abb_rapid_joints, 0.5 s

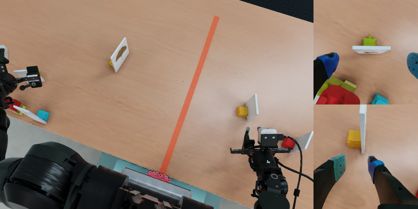R joints -5 30 -12 64 18 18 9, 303 -228 69, 81 27 -51, 34 -94 5, 27. L joints 18 -51 -21 59 -55 -12 31, 220 504 122, 56 27 -78, 44 -90 0, 92. Camera 48 -2 915, 26 9 -96, 34 -94 0
T_ROB_R: MoveAbsJ [-5.5,30.1,-12.0,63.8,17.7,18.2,8.9], vmax, fine, tool0;
T_ROB_R: g_MoveTo 26.8;
T_ROB_L: MoveAbsJ [18.3,-51.1,-20.8,59.2,-54.6,-11.5,30.8], vmax, fine, tool0;
T_ROB_L: g_MoveTo 92.1;

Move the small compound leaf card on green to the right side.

T_ROB_R: g_MoveTo 31.5;
T_ROB_L: MoveAbsJ [18.1,-51.1,-21.0,59.1,-54.6,-11.7,30.5], vmax, fine, tool0;
T_ROB_L: g_MoveTo 91.7;
